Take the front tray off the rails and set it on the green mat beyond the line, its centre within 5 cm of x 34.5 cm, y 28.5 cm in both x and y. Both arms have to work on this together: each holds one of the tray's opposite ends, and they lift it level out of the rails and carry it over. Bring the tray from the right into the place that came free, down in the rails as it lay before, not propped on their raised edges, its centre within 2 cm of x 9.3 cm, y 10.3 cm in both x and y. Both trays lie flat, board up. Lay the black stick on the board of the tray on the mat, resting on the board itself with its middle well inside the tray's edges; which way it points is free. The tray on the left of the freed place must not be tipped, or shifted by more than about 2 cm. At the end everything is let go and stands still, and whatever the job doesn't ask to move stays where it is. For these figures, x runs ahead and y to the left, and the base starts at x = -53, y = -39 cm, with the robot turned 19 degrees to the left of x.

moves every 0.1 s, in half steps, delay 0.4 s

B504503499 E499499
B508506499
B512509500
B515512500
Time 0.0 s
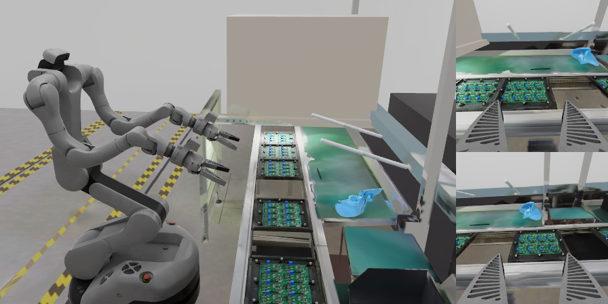C520 R499668634590542491489503401119e343649662 L512670745590543490488502401119e358648776 E500527

B517513500
B517514500
B517514500
B517514500
B517514500
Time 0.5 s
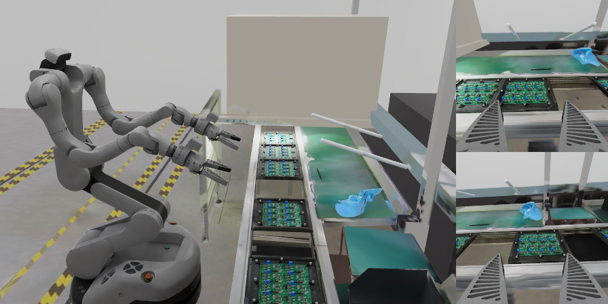C520 R501668636590542491489503401119e346649664 L515670747590543490488502401119e360648777 E500527

B517515500
B517515500
B517515500
B518515500
B518514500
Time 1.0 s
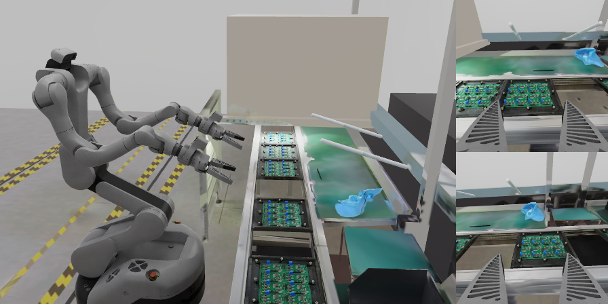C520 R507668639590542491489503401119e351649667 L520670750590543490488502401119e366648780 E500527

B518514501
B517514501
B517514500
B517514500
B517514500
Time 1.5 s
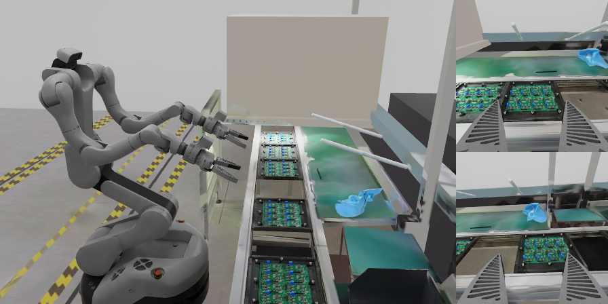C520 R512668642590542491489503401119e356649670 L525670753590543490488502401119e370648783 E500527

B517515500
B517515500
B517515500
B517515500
B517514500
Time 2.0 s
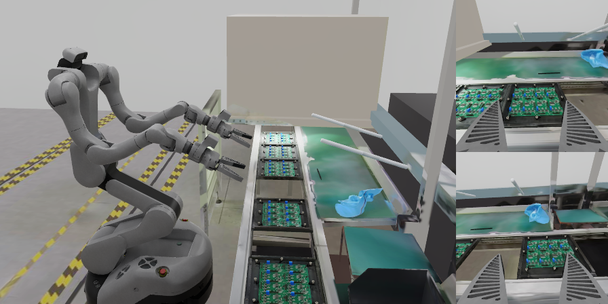C520 R517668645590542491489503401119e361649673 L531670756590543490488502401119e376648786 E500527

B518514501
B518514501
B518514500
B517514500
B517515500
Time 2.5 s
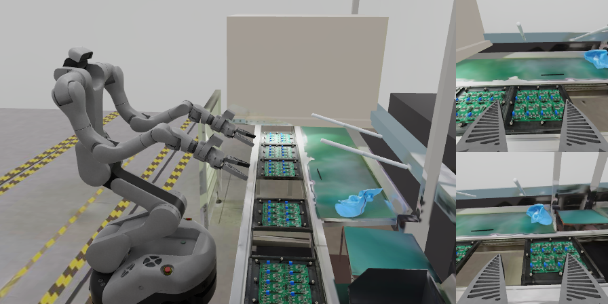C520 R523668649590542491489503401119e367649676 L536670760590543490488502401119e381648790 E500527

B517515500
B517515501
B517514500
B517514500
B517514500
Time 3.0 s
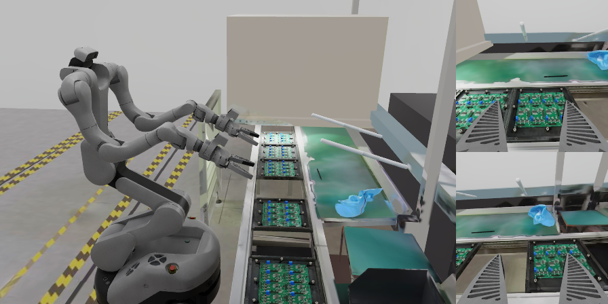C520 R528668652590542491489503401119e372649680 L542670763590543490488502401119e387648793 E500527

B517514500
B518514501
B518515501
B518515501
B517515501
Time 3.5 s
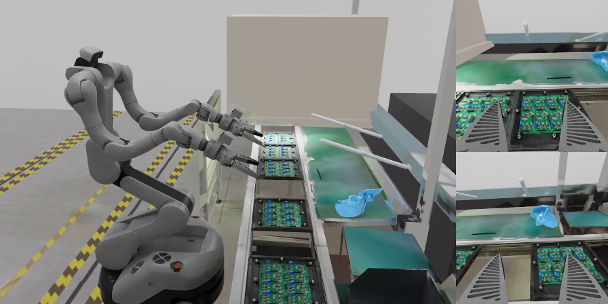C520 R533668655590542491489503401119e378649683 L547670766590543490488502401119e392648796 E500527

B517515500
B517514500
B517514501
B517514501
B517514500
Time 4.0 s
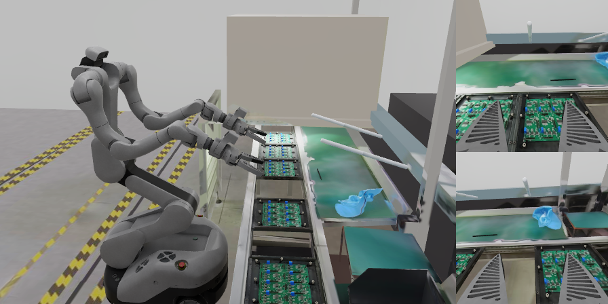C520 R538668658590542491489503401119e382649686 L552670769590543490488502401119e397648799 E500527

B517514500
B517514501
B517514501
B518515500
B518515500
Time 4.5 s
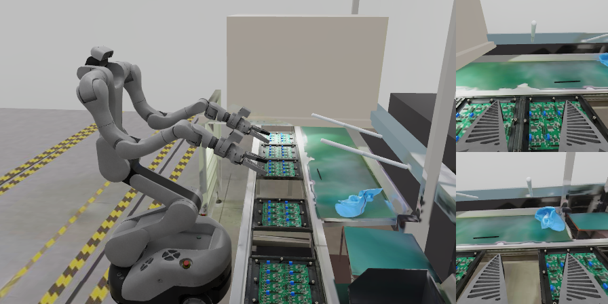C520 R543668661590542491489503401119e388649689 L557670772590543490488502401119e402648802 E500527

B518515501
B517515500
B517514500
B517514501
B517514501
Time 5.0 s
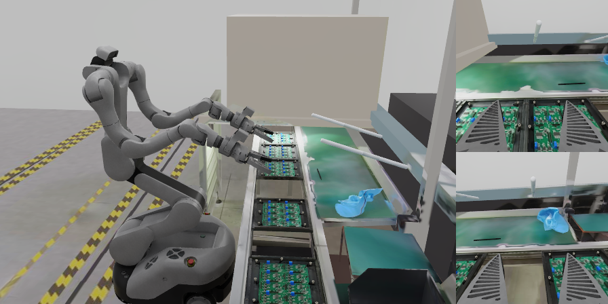C520 R549668665590542491489503401119e393649692 L563670776590543490488502401119e408648806 E500527

B517514501
B517514500
B517515500
B517515501
B518515500
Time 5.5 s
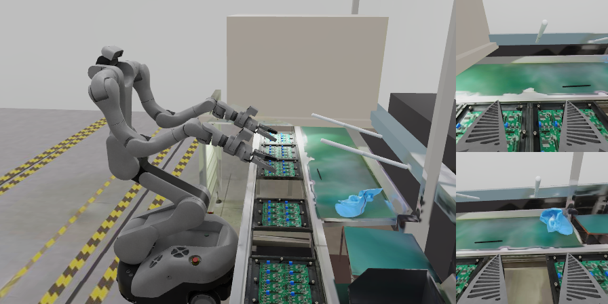C520 R554668668590542491489503401119e398649695 L567670779590543490488502401119e412648809 E500527

B518514500
B518514501
B517514501
B517514501
B517515500
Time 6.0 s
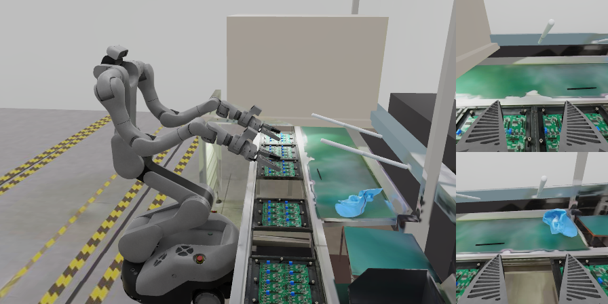C520 R559668671590542491489503401119e403649699 L572670782590543490488502401119e417648812 E500527

B517515500
B517515501
B517514501
B517514501
B517514500
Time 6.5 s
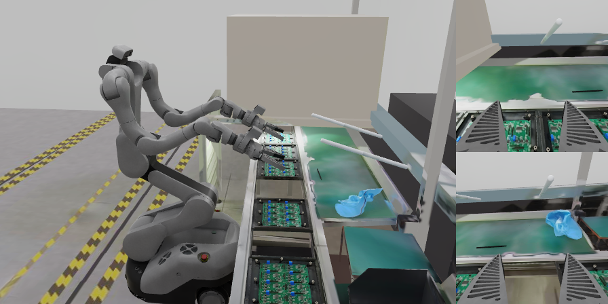C520 R565668675590542491489503401119e409649702 L578670786590543490488502401119e423648816 E500527

B518514500
B518514501
B518515500
B517515500
B513512501
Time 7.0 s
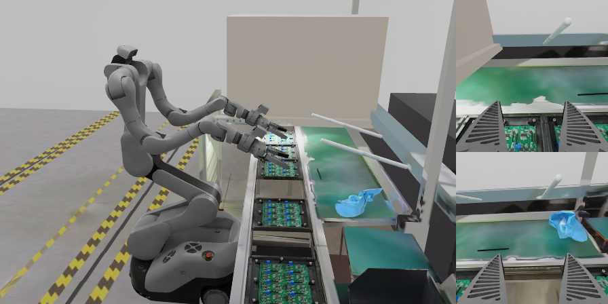C520 R570668678590542491489503401119e414649705 L583670789590543490488502401119e428648818 E500527

B509509501
B506506500
hold
hold
hold
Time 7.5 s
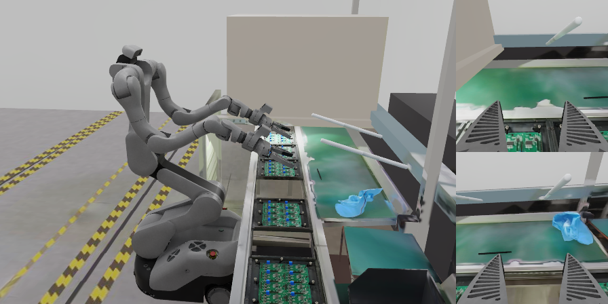C520 R575668681590542491489503401119e419649708 L588670792590543490488502401119e433648821 E500527

hold
R490510515500500502460 L491508493500500502460
R482522532501500506460 L484516486500500504460
R473536547499500510460 L475528479501500508460
R469540550499500510460 L469534475501498510460
R468542552501500510460 L467536474499498510460
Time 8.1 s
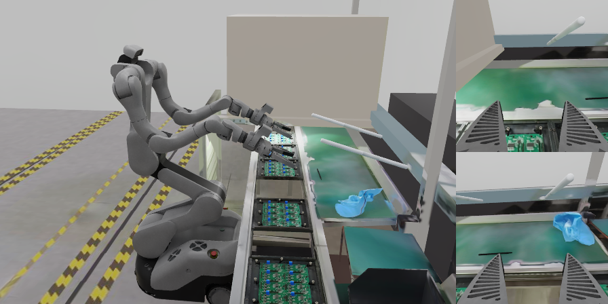C520 R575668682591542491489503401098e419649710 L589670792590543490488502401099e434648822 E500527

R466544552501500510483 L469538471499500510482
R466544552499500510500 L469538473501500510500
R466544552499500510500 L467536476501500510500
R466544552499500510500 L467536474499500508500
R466544552499500510500 L469536473501498508500
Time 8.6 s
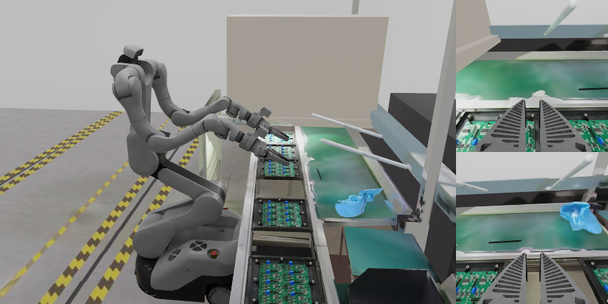C520 R569676695587548492489502401023e415650716 L582677786586550490488501401023e432650818 E500527

R467542550501500510500e481502514 L467536474501498510500
R469538546501500510500e485504508 L469534475499500510500
R477530529499500508500 L478524486501500506500
R481526526501500506500 L485518490500500504500
R481524528501500506500 L485518490500500504500
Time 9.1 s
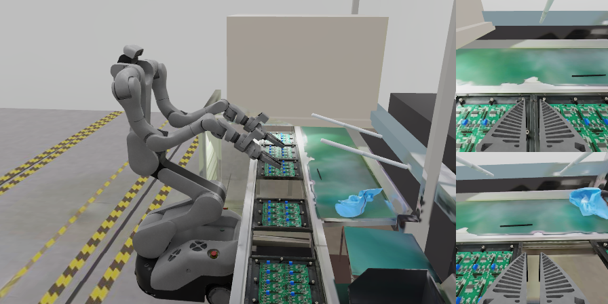C520 R562686708583555491489501401023e411650722 L575686779582556491489500401023e429651814 E500527

R483522526 L485518492501500506500
R484520520500500504500e495504493 L485518494e501500506
R487516514e496506486 L491510495e501500510
R493512505498500504500 L494508501
R493510509 L492510499
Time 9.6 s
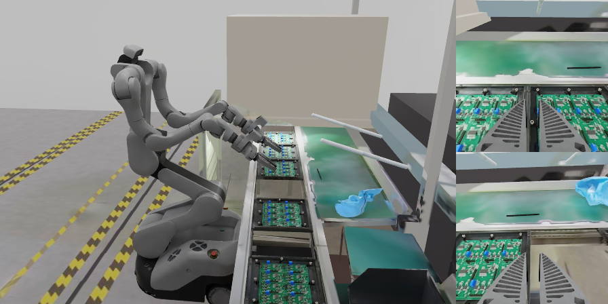C520 R558691714581558491489501401023e409650724 L572689776580559491489500401023e428651812 E500527

R494508515 L492510497500500504500
R492508515 L491510495
R491510513500498502500e497504490 L493506495
R493508509e500504486 L493506495
R496504498 L494506497
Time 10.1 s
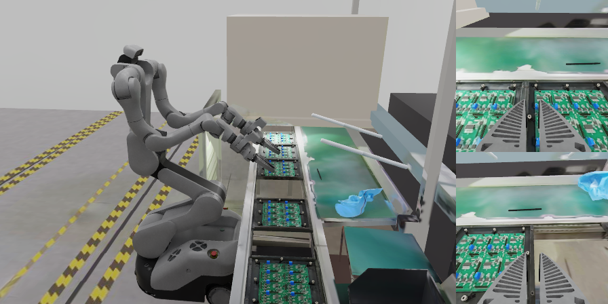C520 R556693717579560491489500401023e408650724 L570691775579560491489500401023e428651812 E500527

L496506498e501500508
L498504498
L498502504
hold
hold
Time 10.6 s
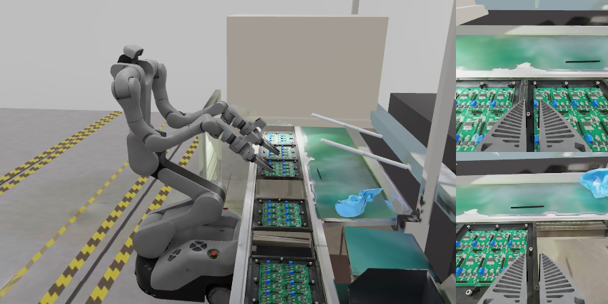C520 R555695719579561492489500401023e407651723 L569692774579561491489499401023e428651812 E500527

hold
R509510495 L512506497
R517518490 L521512492
R515512492 L519506494
R513510492 L519502494
R511512495 L519502494
R511514495 L519502492
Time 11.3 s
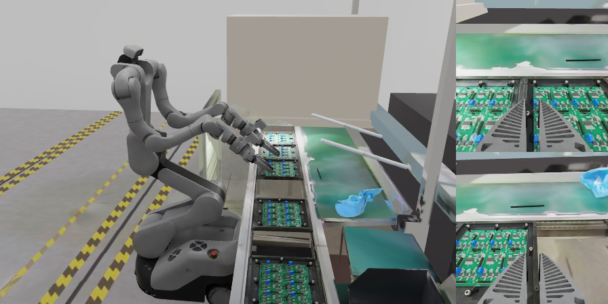C520 R556696719579561492490500401023e408651722 L570694774578562491489500401023e429651813 E500527

R509510495e510500483 L515502492
R507508495e510502483 L513500494
R509506491 L513500494
R508508497 L513500494
R508508499 L513500494e515490510
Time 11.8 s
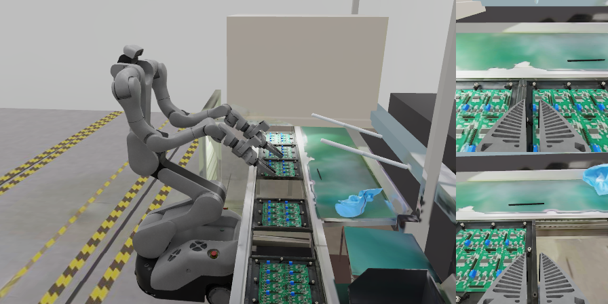C520 R558700718579561492490501401023e410651721 L575696773578562491489500401023e433649812 E500527

R506506501 L509498495e513492511
R504500502 L507496505
R502498502 L504496502
R502498502 L504496500
R502498502
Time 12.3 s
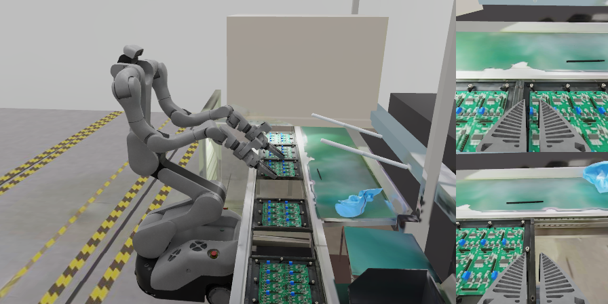C520 R559703717579561491489500401023e411651719 L577697772578562491489499401023e435648813 E500527

R502496502
hold
hold
hold
hold
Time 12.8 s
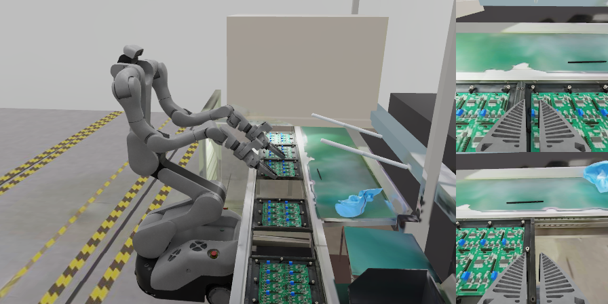C520 R560703717579561492490500401023e411651719 L577697772578561491489500401023e436648813 E500527

R500500500500500500477
R500500500500500500477
R500500500500500500491
R500500500500500500491
R500500500500500500491
R499498494
R499494488
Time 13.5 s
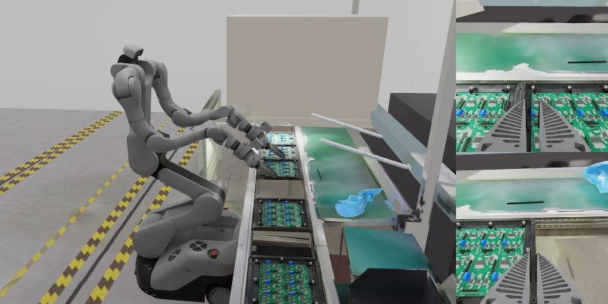C520 R560702717579561492490500401010e411651718 L577697772578561491489500401023e436648813 E500527

R497494476
R498494468
R498498468 L500502500
R499498472 L500504500
R500498480 L502510500
R500498486 L504516500
R499498492 L502510498
R499498494 L502508496
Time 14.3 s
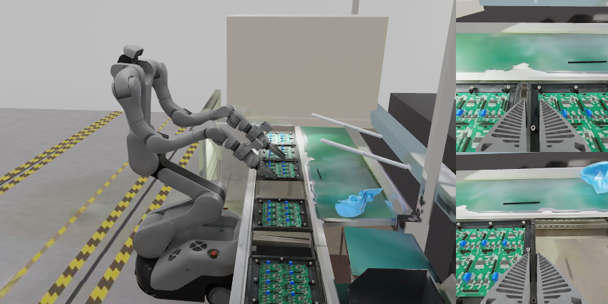C520 R559702713579561493490500400010e411652716 L578697772579561491489500401023e436648813 E500527

R499498494 L504510498
R499498494 L504512498
R499498494 L502506498
R501498494 L502506498
R502498496 L502508498
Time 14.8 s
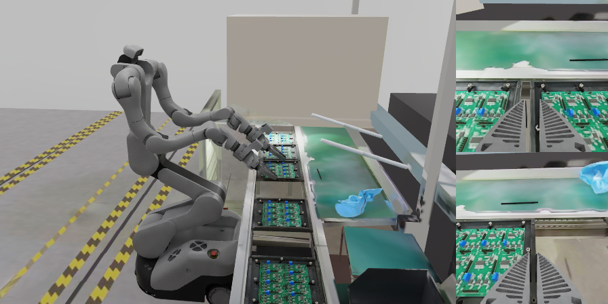C520 R559702711579561492490500400010e411652715 L578700772579561491489500401023e436648813 E500527

L502506498
L502504498
hold
hold
hold
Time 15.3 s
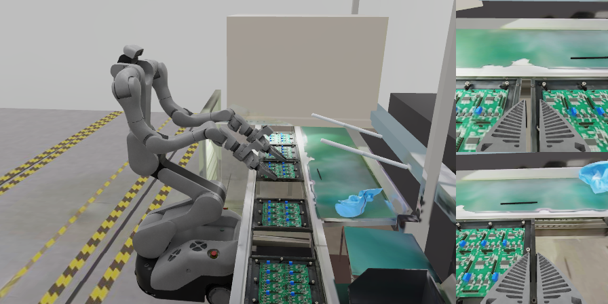C520 R559702711579561492490500400010e411652715 L579702772578561491489500401023e436647814 E500527

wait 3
L498500500500500500477
L498500500500498500477
L500500502500498500491
L500500502500500500491
L500500504500500500491
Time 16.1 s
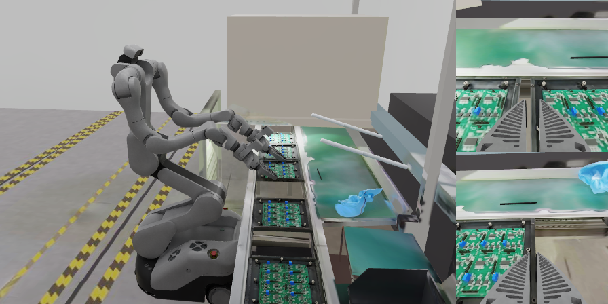C520 R559702711579561492490500401010e411652715 L579703772578561491489500401017e436647813 E500527

L502496502
R500498502 L506494501
R498494502 L504490502
R498490502 L504486502
R500486502 L504480502
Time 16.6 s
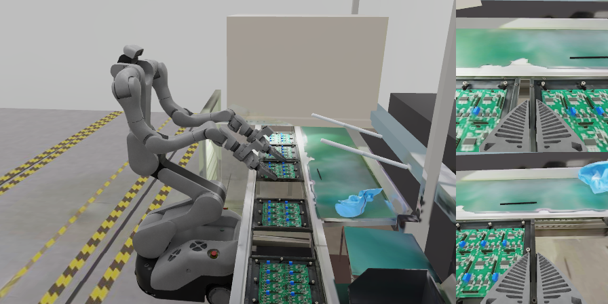C520 R559702710579561492490500401010e411652715 L579703771578561491489499401010e436647813 E500527

R500482502 L504476502
R500476500 L504468500
R500470500 L502464500
R500462502 L504456502
R500456502 L504450502
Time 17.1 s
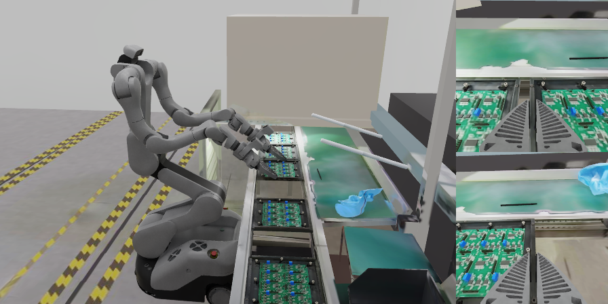C520 R559700711579561492490500401010e411652715 L579701771578562491489500401010e437647813 E500527

R500458502 L504452502
R500464502 L504458502
R500480502 L504472502
R500492502 L504484502
L502492502
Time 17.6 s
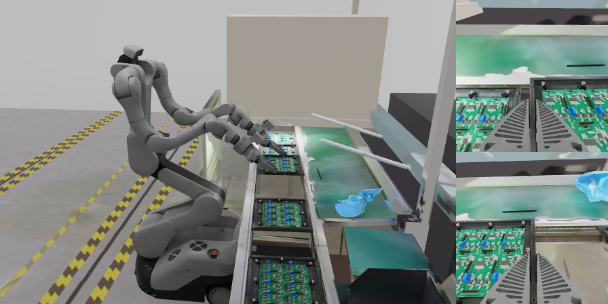C520 R559691710579561492490500401010e413651716 L579692771578562491488500401010e438646812 E500527

L502492502
L502492502e505496507
L502494502e505496507
L504494504
L502494502
L502496502
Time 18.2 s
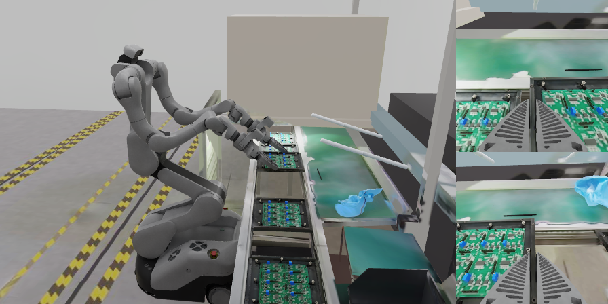C520 R559688710579561492490500401010e414650716 L579690771578562491489499401010e439646812 E500527

hold
hold
hold
B506501500
B511501500
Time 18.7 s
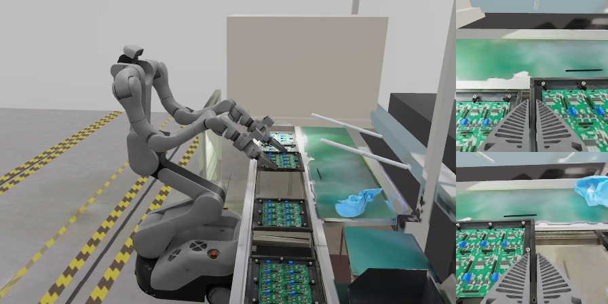C520 R560688711579561492490500401010e414650716 L579689771578562491489499401010e440645813 E500527

B515501500
B519501500
B520501500
B521501500
B521501500
B521500500
B521500500
B521500500
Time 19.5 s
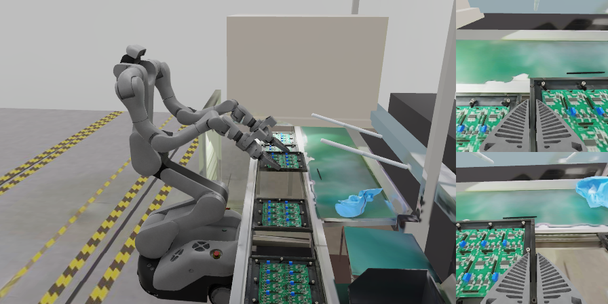C520 R564688710579561492490500401010e418650716 L583689771578562491489500401010e443645812 E500527

B521500500
B521500500
B521500500
B521500500
B521499500
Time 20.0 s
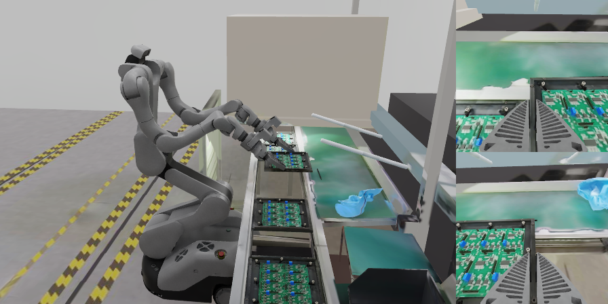C520 R569688709579561492490500401010e424650715 L589689770578562491489500401010e449645812 E500527

B521499500
B521499500
B521499500
B521499501
B521499500
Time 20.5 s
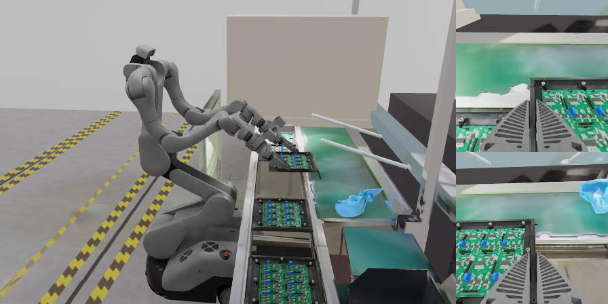C520 R575688709579561492490500401010e430650715 L595689770578562491489500401010e455645811 E500527

B521499500
B521499500
B521498500
B521498500
B521498500
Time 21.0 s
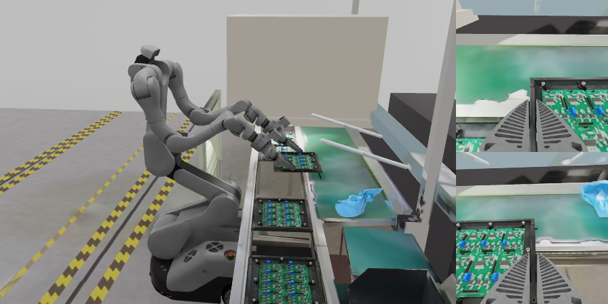C520 R582688708579561492490500401010e436650714 L602689769578562491489500401010e462645810 E500527

B521498500
B521498500
B521498500
B521498500
B521497500
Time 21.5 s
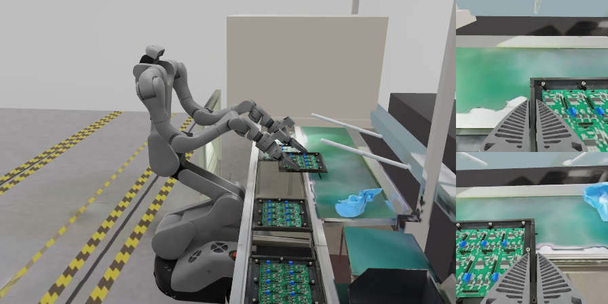C520 R587688707579561492490500401010e442650713 L607689768578562491489499401010e467645810 E500527

B521497500
B521497500
B521497500
B521497500
B521497500
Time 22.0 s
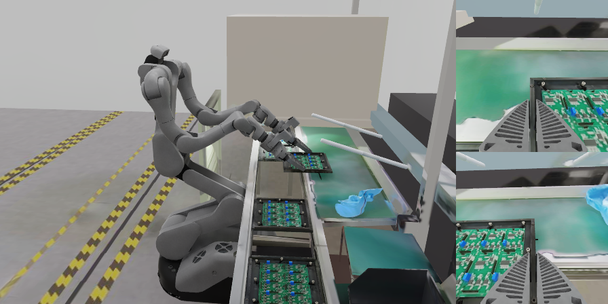C520 R593688707579561492490500401010e448650712 L613689767578562491489499401010e473645809 E500527

B516497500
B511498500
B506498500
hold
hold
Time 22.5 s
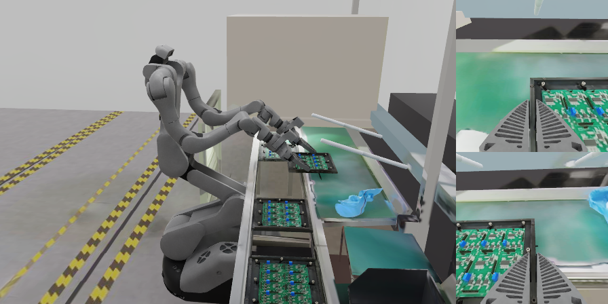C520 R600688706579561492490500401010e454650712 L620689766578562491489499401010e479645808 E500527

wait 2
R510502513 L512498513
R521502526 L523498526
R535500538498500498491 L535498538500500496490
R541498544498502496491 L541496546
R544498547 L544498549
